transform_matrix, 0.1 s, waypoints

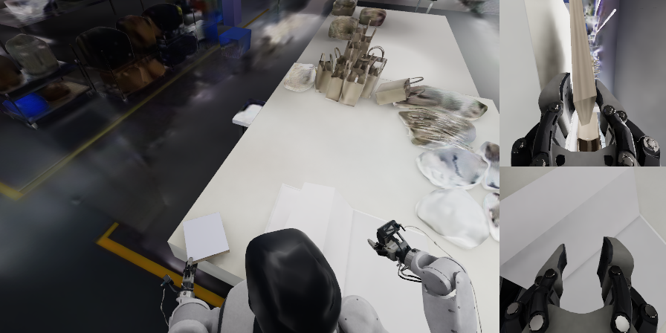R 255 -440 366, 74 30 -60, 40 -92 4, 39. L 326 343 71, 100 -4 0, 0 0 100, 24. Camera -87 78 1230, 66 -4 -75, -7 -100 0
right matrix: 0.534 0.400 0.745 0.255 0.269 -0.916 0.298 -0.440 0.801 0.042 -0.597 0.366; gripper: 0.039
left matrix: 0.037 -0.001 0.999 0.326 0.999 0.002 -0.037 0.343 -0.002 1.000 0.001 0.071; gripper: 0.024

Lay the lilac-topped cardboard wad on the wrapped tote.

right matrix: 0.536 0.397 0.745 0.255 0.257 -0.917 0.304 -0.441 0.804 0.029 -0.593 0.366; gripper: 0.040
left matrix: 0.170 0.004 0.985 0.340 0.985 0.021 -0.170 0.305 -0.022 1.000 0.000 0.099; gripper: 0.000
